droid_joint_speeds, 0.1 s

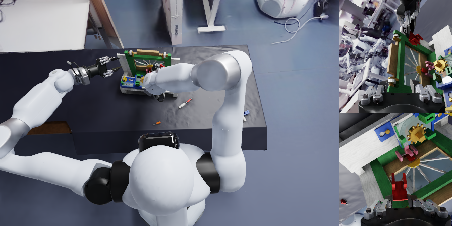R joints 75 91 -112 106 36 -40 -28, 577 -25 229, 72 -10 -69, 48 79 39, 30. L joints 113 25 -63 -94 -31 -31 13, 586 191 287, 51 -76 -40, -60 3 -80, 45. Camera -28 -21 1167, 34 -2 -94, -9 -100 -1

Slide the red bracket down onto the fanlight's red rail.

[-0.53, 0.00, 0.33, -0.45, -1.35, 0.28, -1.00, 1.00, 0.00, 0.00, 0.00, 0.00, 0.00, 0.00, 0.00, 0.49]
